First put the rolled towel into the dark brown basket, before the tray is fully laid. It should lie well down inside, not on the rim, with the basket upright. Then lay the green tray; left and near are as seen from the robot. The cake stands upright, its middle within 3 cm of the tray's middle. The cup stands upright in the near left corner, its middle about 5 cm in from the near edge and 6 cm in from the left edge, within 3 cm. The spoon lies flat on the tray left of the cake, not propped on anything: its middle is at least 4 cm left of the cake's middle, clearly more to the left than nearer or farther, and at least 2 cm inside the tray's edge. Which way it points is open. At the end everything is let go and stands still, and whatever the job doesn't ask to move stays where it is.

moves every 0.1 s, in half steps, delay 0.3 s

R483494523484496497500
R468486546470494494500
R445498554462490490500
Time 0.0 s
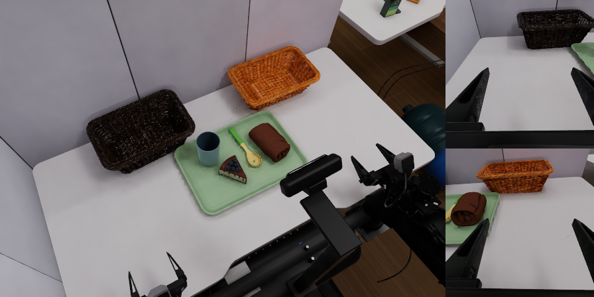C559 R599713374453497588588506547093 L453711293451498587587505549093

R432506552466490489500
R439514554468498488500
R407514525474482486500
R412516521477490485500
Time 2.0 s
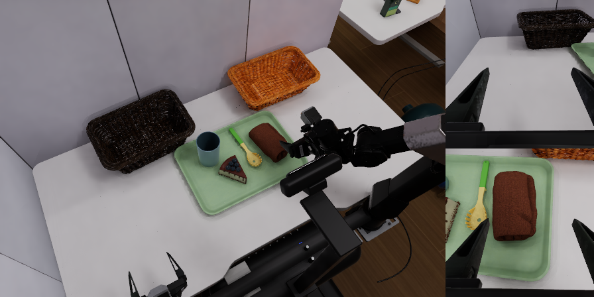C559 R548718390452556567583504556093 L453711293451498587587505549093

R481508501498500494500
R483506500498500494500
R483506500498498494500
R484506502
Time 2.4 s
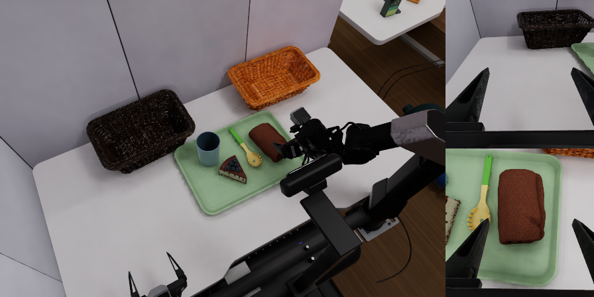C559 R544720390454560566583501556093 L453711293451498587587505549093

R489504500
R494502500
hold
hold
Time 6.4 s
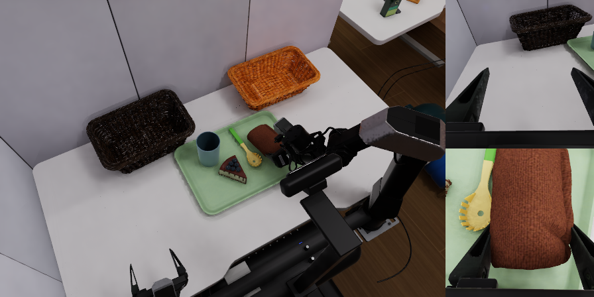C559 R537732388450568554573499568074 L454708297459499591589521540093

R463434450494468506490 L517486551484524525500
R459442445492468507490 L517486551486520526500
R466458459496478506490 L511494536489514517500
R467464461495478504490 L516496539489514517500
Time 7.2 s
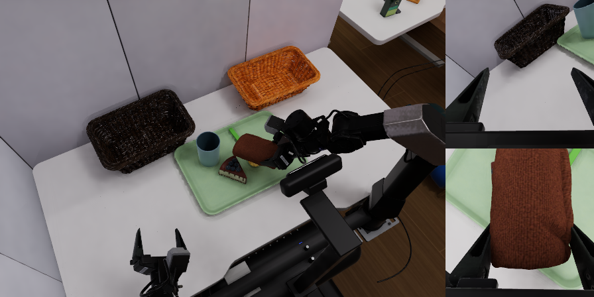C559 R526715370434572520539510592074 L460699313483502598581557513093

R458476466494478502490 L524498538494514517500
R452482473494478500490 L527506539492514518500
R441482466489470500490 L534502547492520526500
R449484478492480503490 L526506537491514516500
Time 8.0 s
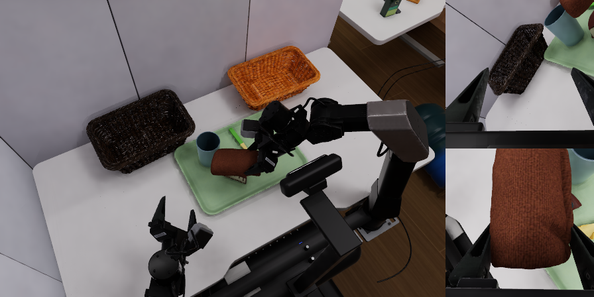C559 R512707358433574490509521597074 L469698327501507600562578494093

R431512504489474500490 L535508543494518524500
R439510507492482503490 L529508534495514517500
R466520506495496498490 L529512532495514517500
R489514500 L532510531495516521500
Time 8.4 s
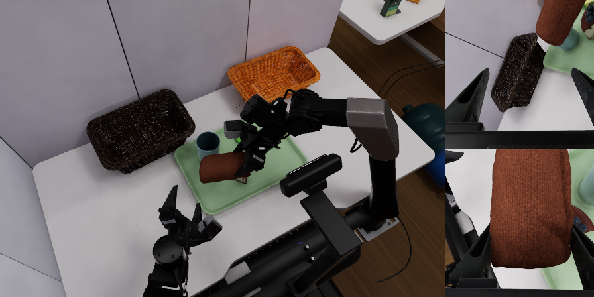C559 R501704356435571473490527596074 L475698334512511599547587485093

R493498498 L531510533496516518500
R493490498 L520510520497510510500
R495490498 L516510515496508508500
R495490498 L518506515497508510500
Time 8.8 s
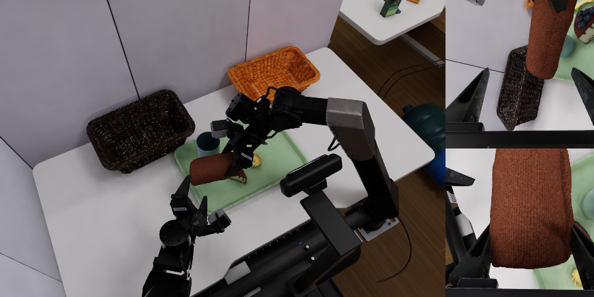C559 R497708357438573470489530595074 L481699339520515597534592479093

R495492498 L516504515499508509500
R497494499 L516508514498508507500
L513508512498506507500
L513504512498506507500
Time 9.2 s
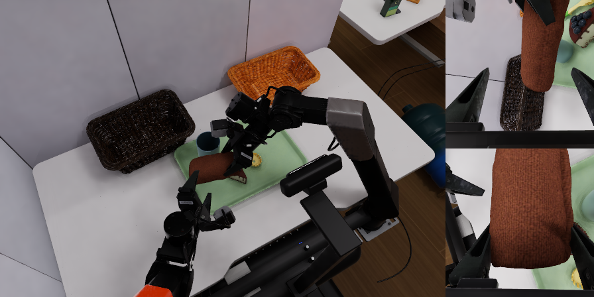C559 R497707358437572470489530595074 L483700342524517596528593477093

L515504512498506507500
L512504510498506507500
L506506506
L503504503
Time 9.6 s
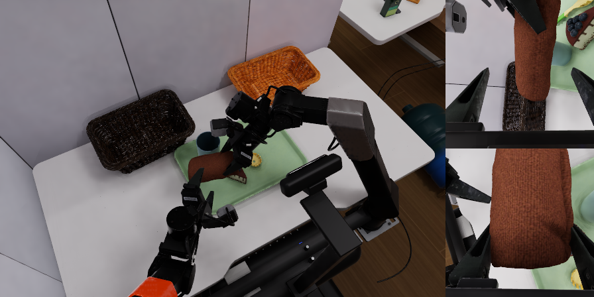C559 R496706358437572470489529595074 L486700344527518595522594476093

hold
hold
hold
L509508520
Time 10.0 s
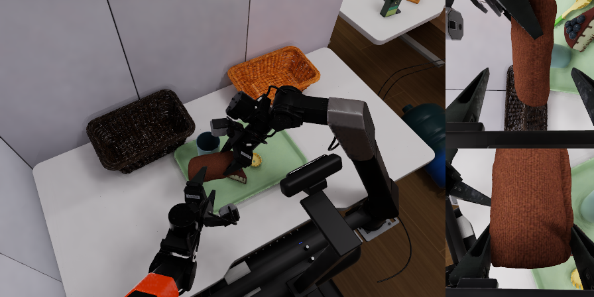C559 R496706358437571470489529595074 L487701345528520594520595474093

L516512537
L518518543497502503500
L511516526
L510512522
L510508522
L508506523
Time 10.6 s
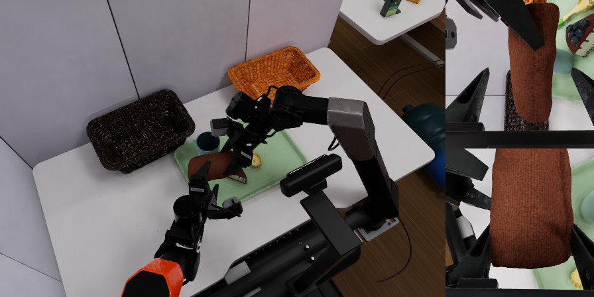C559 R496706358437571470489529595074 L489703351529521593519594473093

L507508519
L505506515
L505506515
L505506515
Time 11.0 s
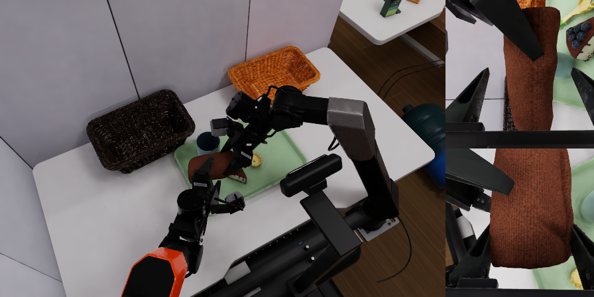C559 R496706358437571470489529595074 L490704354529521593519594473093

L507506514
L505504509500500500460
L503502503500500500460
L501498502500500500460
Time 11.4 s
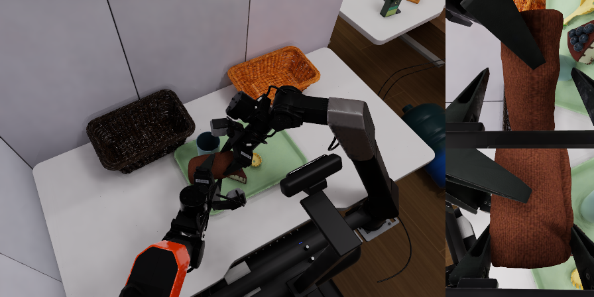C559 R496706358437571470489529595074 L491705357529521593519595473093

L501498502500500500460
L500498500502500499460
L500498500502500499460
L500498500500500500460
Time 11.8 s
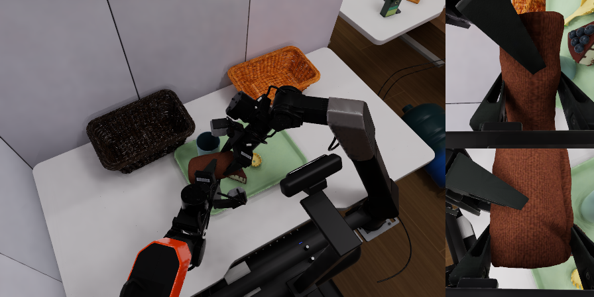C559 R497706358437571470489530595074 L492705357529521593518595473050

hold
hold
hold
hold
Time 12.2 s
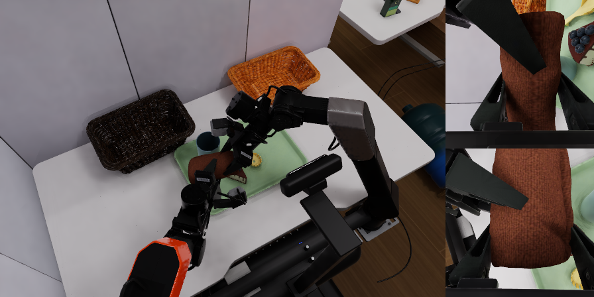C559 R497706358437571470489529595074 L492705358529521594518595473050

R500500500500500500519
R500500500500500500519
R500500500500500500515
L501498502502500499460
L501498502502500499460
L500498500502500499460
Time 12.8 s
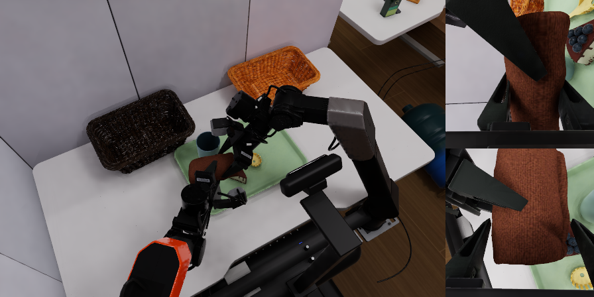C559 R497706358436571470489530595091 L492706357528522593518594472042

hold
R516478509501506497500
R535456519503510497500
R536444523504512499500
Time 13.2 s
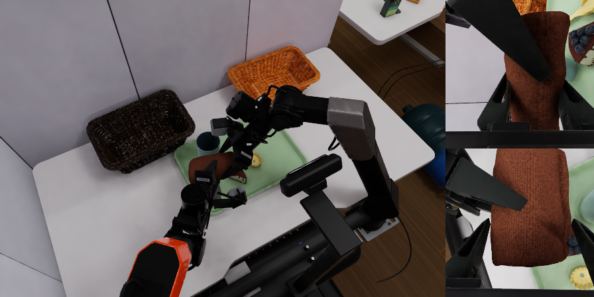C559 R497706358436571470489530595091 L492705358529520594519595474042

R532450529504518499500 L479490518495498498490
R525464529503522497500 L456480537490496495490
R525470529505522496500 L439468550490492495490
R518478521503516497500 L455474535495494498490
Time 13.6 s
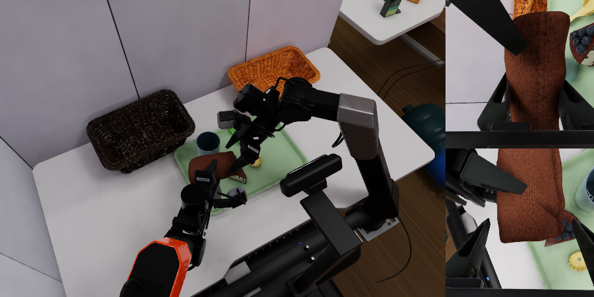C559 R502698361437574476497529596091 L492705358530523593518594471042

R519484529504516499460 L455478533492494496490
R525492544504520499460 L448482538485494495490
R532490554504524499460 L436474547485492495490
R524490536504516499477 L455480533492494496490
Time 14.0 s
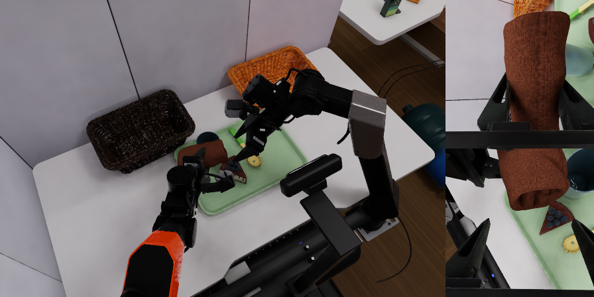C559 R506694365436575485509526596078 L483701365528528592522591465042

R521496535504516499490 L455488535492494495490
R525506544504520499500 L449494542485496493490
R530512553503524497500 L436490551485492493490
R522504537502518499500 L452494537490494495490
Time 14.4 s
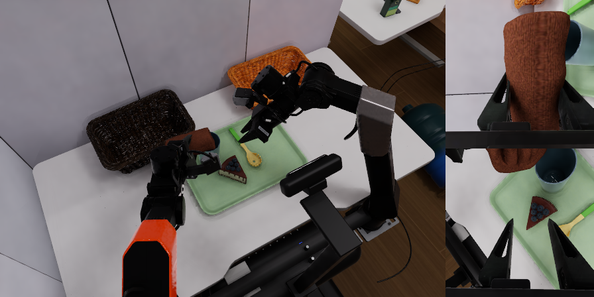C559 R510693373436576495521524595036 L474697372527534590526588459042

R519508534502516499500 L454504536489494493490
R520518544504520499500 L447512543484494491490
R525526552503524497500 L436510551484492491490
R519516534501516497500 L454514538487494494490
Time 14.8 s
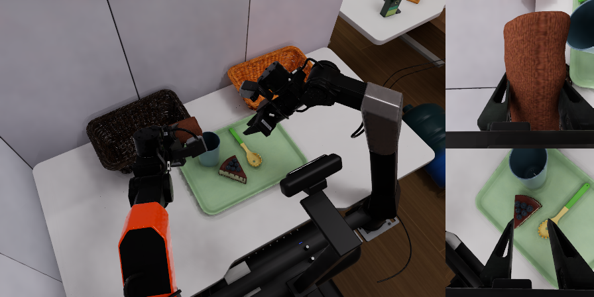C559 R514695381436577504533522592036 L465695379526540588531583453042

R516516532501516497500 L456522537488494491490
R517520541503520497500 L451530541484494486490
R524528549502524495500 L439530548484492486490
R516520532501516497500 L455532535488494491490
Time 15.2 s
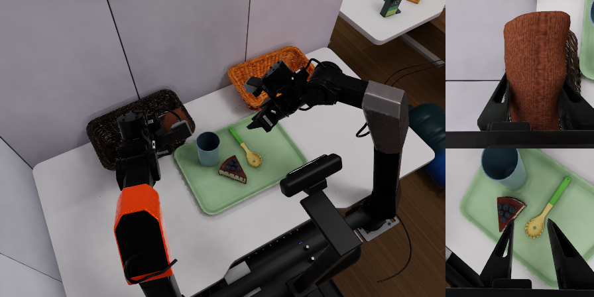C559 R517699388438578513545521587036 L456697387525547585537576447042

R516518532503516497500 L458540530488494490490
R519522540503520497500 L454544532484494486490
R523528547503524497500 L442544538484490485490
R516520532501516497500 L457540528488492490490
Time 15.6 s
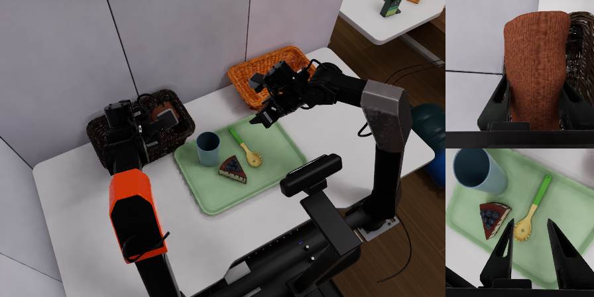C559 R520704395443579522556518581036 L447701394525551582545569443042

R509508512499506498500 L461552523485494488490
R504502505 L459560521483492483490
R501502504 L451558524485490482490
R501502504 L463550516487494488490
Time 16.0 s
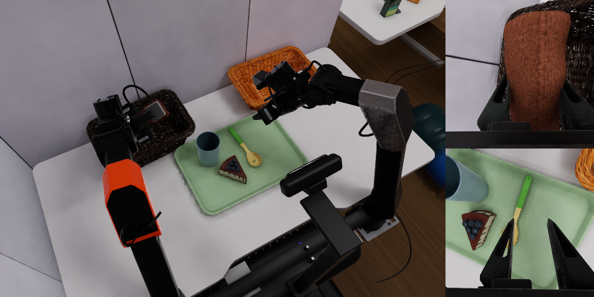C559 R523707401446580528564516575036 L439708399526556578553560440042

R501502504 L478554510488496491490
R503502503 L487552505494496494490
R503502503 L492542501496498495490
L493532498496498495490
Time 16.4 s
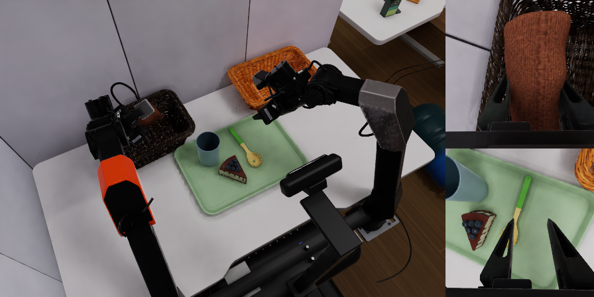C559 R523707401446580528564517575036 L432716402527560575561550438042

L492522501
L494518500
L495518498497500497490
L495518498
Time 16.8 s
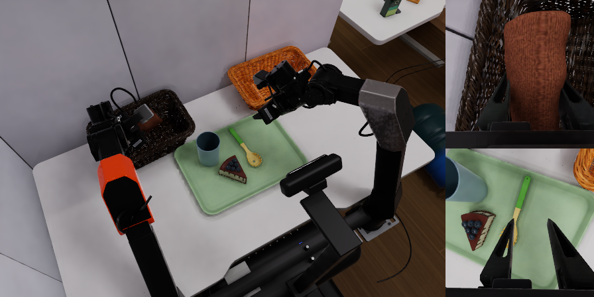C559 R523707401447580528564517575036 L431722403527560575562548439042

L494516500
L495520498497498497490
L496514499
L497514497495498498540
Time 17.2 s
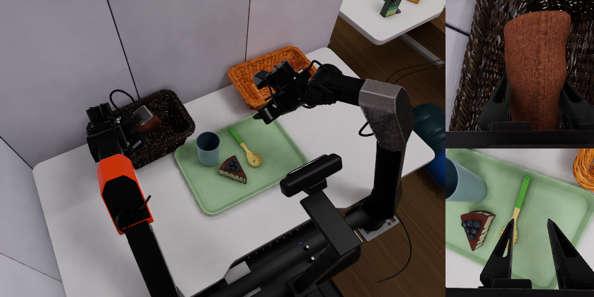C559 R523707402447580528564516575036 L431724403528560575563547438042

L497512497496498499540
L499514496497500499534
L499506496497500499514
L499504496
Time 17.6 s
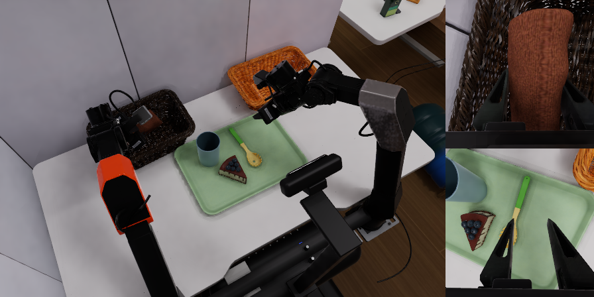C559 R523707402447580529565516575036 L430725404528560575563547438067

hold
hold
hold
hold
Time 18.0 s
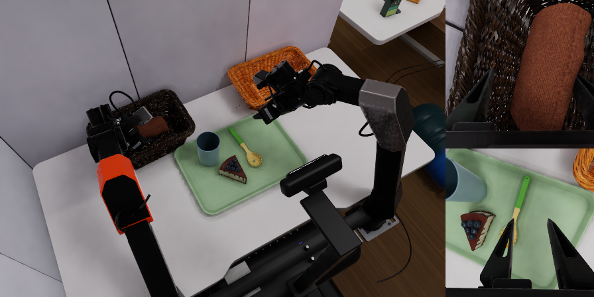C559 R523707402447580528565516575036 L430726403528561574564546438081

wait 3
L500468500
L499436503
L512416487499492496500
L527412469493484492500
L548428455486478486512
L558430462489474487512
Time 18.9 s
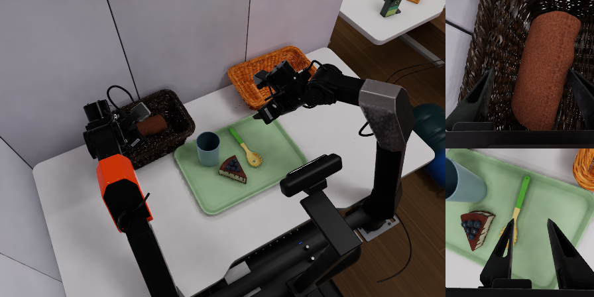C559 R523707402447580529565516575036 L430718403527562574566544439081

L545454473494486494506
L545460471498488494500
L551472460494478489500
L549476459493482492500
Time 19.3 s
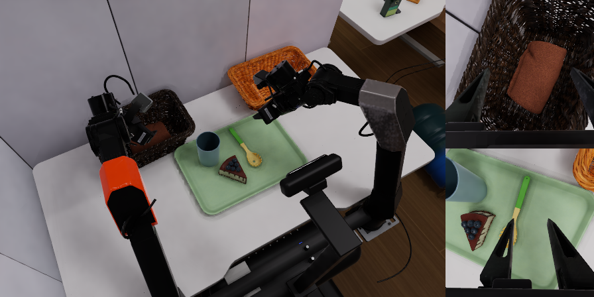C559 R523707402447580529565516575036 L438708395522567571579531446091

L556468456498484494500
L557474452499478492500
L559484447497482491500
L561486450497482492500
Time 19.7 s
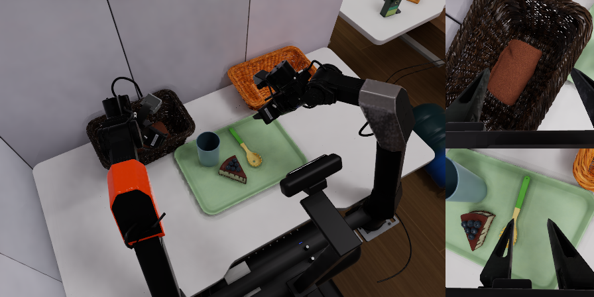C559 R523707402447580529565516575036 L445707389515570570588522459091

L562492454497480492500
L563498456497482492500
L563500458497482492500
L565504457495480491500
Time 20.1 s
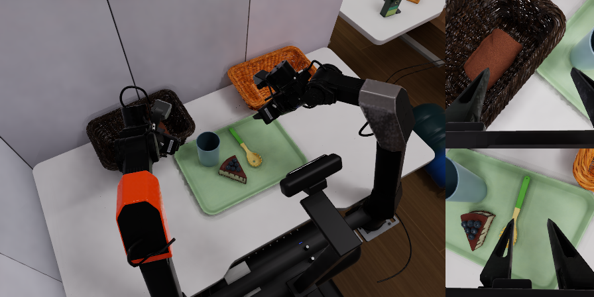C559 R523707402447580529565516575036 L456707379509573568595513473091

L565504462495482491500
L566508465497480492500
L569510468497476492500
L564510472497484492500
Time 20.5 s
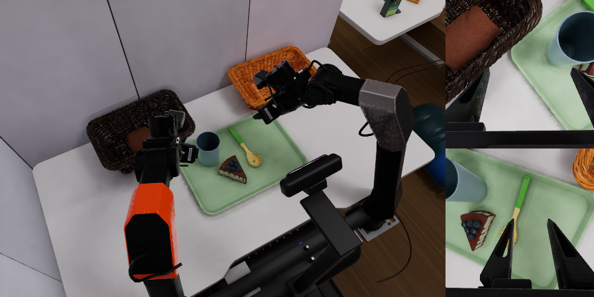C559 R523707402447580529565516575036 L467710372503576565599506488091

L564514483496482495500
L567522491495472493500
L556518495496484495500
L555528504493486498500
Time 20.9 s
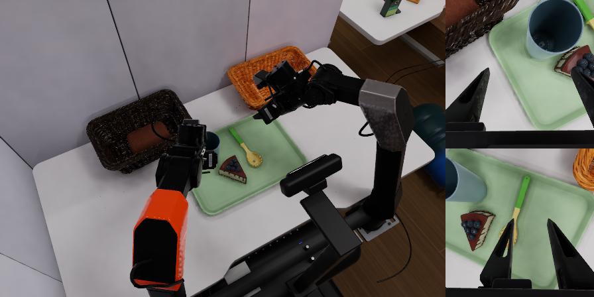C559 R523707402447580529565516575036 L478712367495577563600501508091

L555528510494476500500
L557530511494482500500
L548534510494488502500
L538528512496488501500
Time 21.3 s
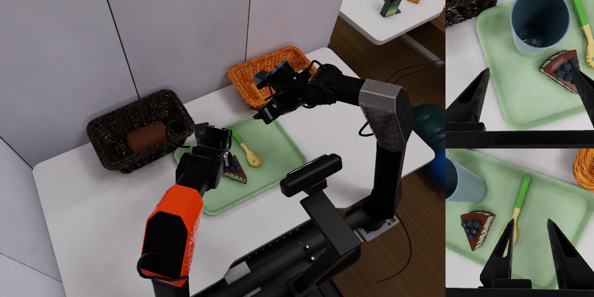C559 R523707402447580529565516575036 L488716367486579559597498525091

L535524509498490501500
L529520509499494503500
L523516504499496503500
L519512506498496501500
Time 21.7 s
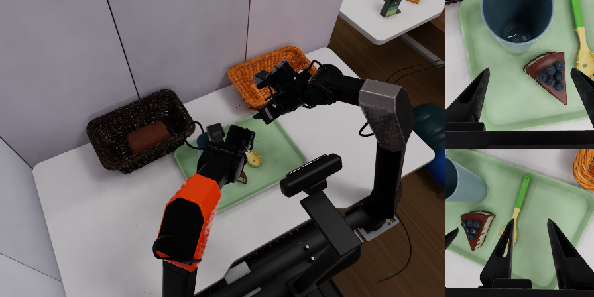C559 R523707402447580529565516575036 L495721369481581556594498535091

L517510505498496501500
L517508505500494500500
L516510503
L516510503498496501500
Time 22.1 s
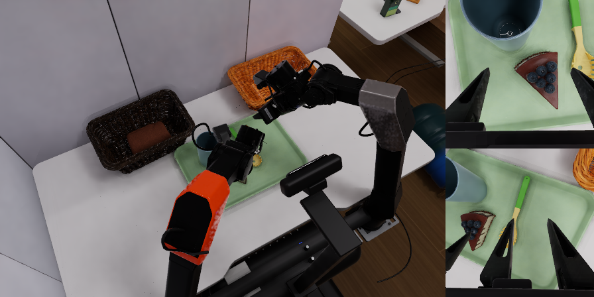C559 R523707402447580529565516575036 L499723371478581555592499538091

L509506501
L507502502
hold
hold
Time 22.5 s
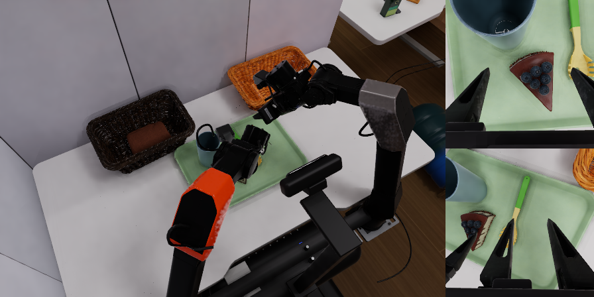C559 R523707402447580529565516575036 L501724371476581553591499541091

hold
hold
L502530506
L500558513
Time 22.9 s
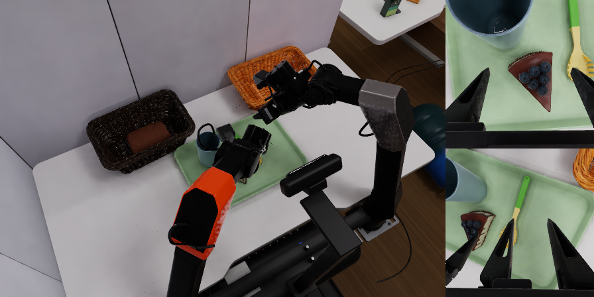C559 R523707402447580529565516575036 L501724371476581553591500541091

L496560508499502503500
L495562504
L494556506
L493552505
L492540503
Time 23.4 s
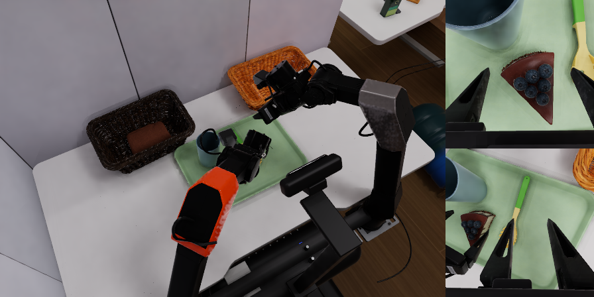C559 R523707402447580529565516575036 L502734373477580554592499540091

L494522500498500501460
L498506501499500498460
L498500501499500498460
L498500501500500500460
